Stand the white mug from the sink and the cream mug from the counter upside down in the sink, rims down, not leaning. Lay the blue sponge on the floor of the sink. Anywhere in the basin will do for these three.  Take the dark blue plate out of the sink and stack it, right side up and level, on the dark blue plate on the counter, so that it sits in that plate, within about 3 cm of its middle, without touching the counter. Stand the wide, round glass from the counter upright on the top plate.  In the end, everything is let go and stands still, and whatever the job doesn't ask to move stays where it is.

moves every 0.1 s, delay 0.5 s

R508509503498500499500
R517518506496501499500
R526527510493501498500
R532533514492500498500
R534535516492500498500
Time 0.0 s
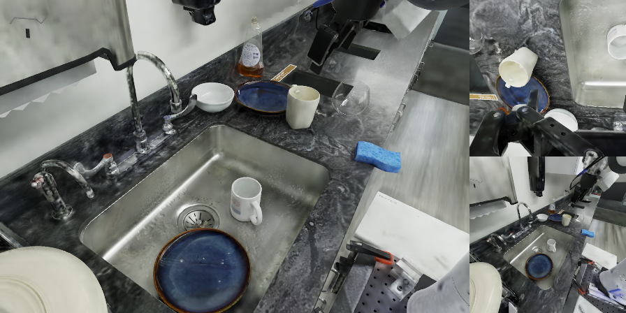C541 R547565394499593537431527433088e629497281

R534535517492499498500
R534535517492499498500
R533535518492499497500
R524525515495499498500
R524525515495499498500
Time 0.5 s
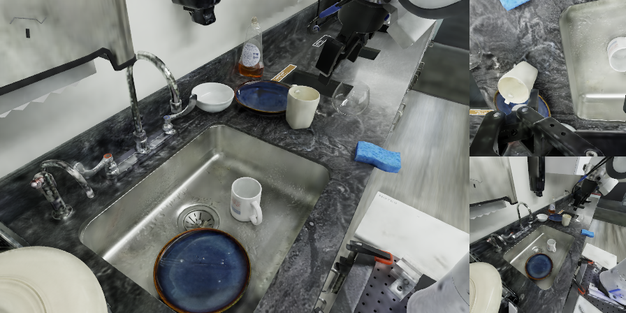C541 R554572395501595531430523433088e629496283

R526527515495499498500
R531531516494499497500
R526524514495499498500
R527526515495499497500
R528527516495499497500
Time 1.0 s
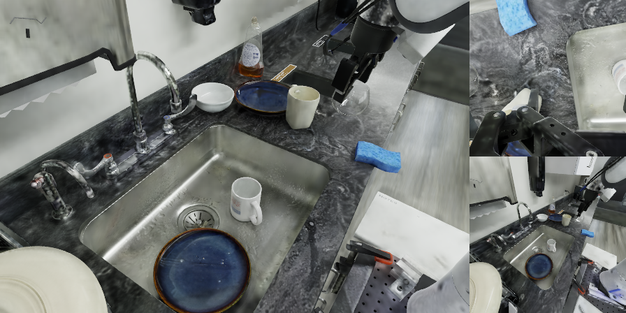C541 R565585399504598520429517432088e627494288

R532531518494499497500
R526524516495499498500
R527525517495499497500
R528526518494499497500
R532529521493499497500
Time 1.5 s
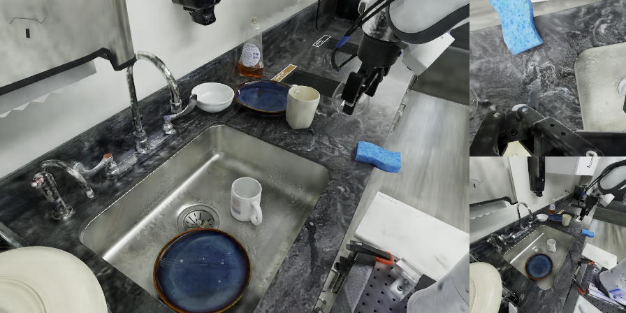C541 R574595402505599512429512431088e623492294

R526522519495499497500
R527524520495499497500
R527526520494499498500
R529528520493499498500
R524523518494500499500
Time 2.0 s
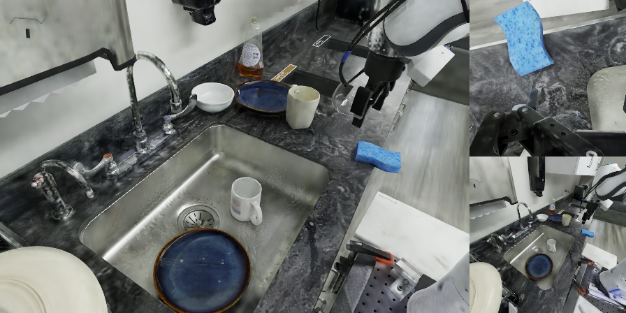C541 R584605405507600503428508431088e619490301

R520521518495500499500
R516518517495500499500
R515515515496500500500
R513513514496500500500
R512511513
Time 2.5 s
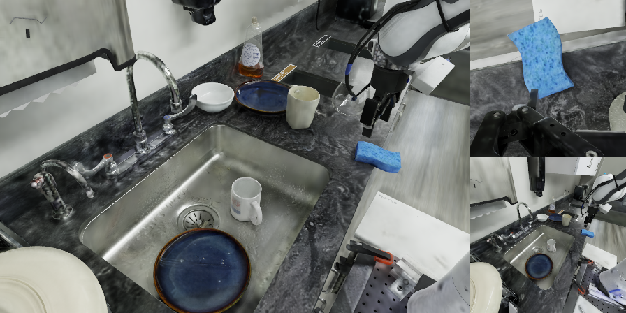C541 R594615408511599496428505430088e614489312

R510509512
R508507511498500501500
R508506510
R507506511
R507506510498500501500
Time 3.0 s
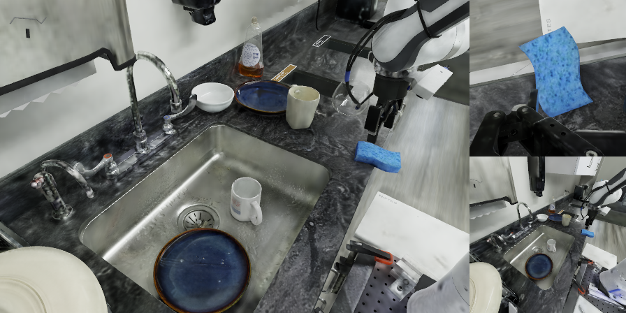C541 R600622411513599490428502431088e609489320

R505504509
R504502509
R502500508
R502499507
R501499506
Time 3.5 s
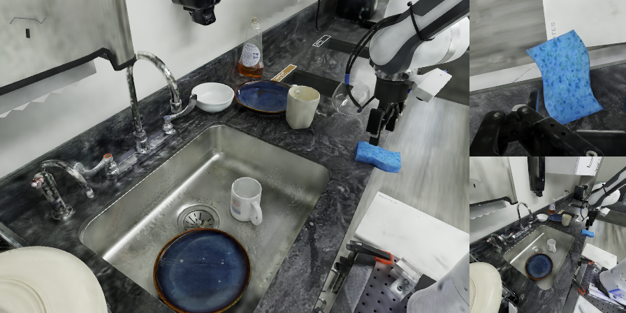C541 R603625412514598487428501431088e606490325

R501498506
R501499505
R501499503
hold
hold
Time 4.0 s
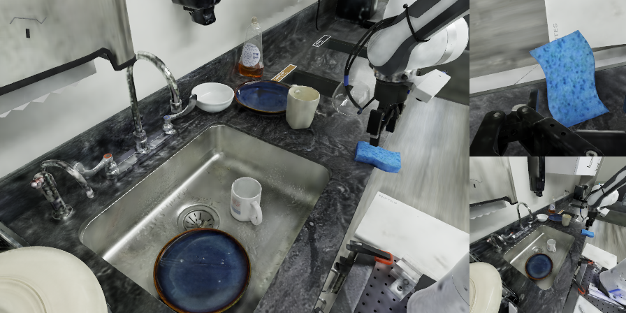C541 R604626413514598486428501431088e605490327

hold
hold
hold
R500508499500496500500
R500517499500493500500
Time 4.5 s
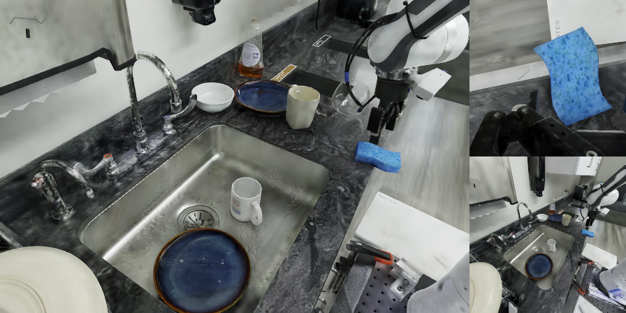C541 R604626415513598487428500431088e605491327

R500527498500489500500
R500535498501487500500
R499536497501489500500
R499532497501491500500
R497527498501494500500
R497523498501497501500
R496516498
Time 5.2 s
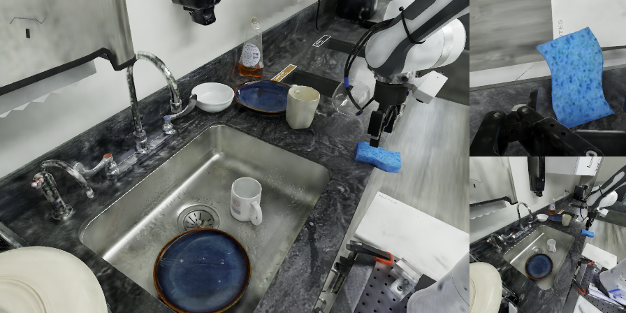C541 R605629415514598487433499426088e603491330

R497510498
R497505499502499501460
R497502499502499501460
R497501498501499501460
R498500497501500501460
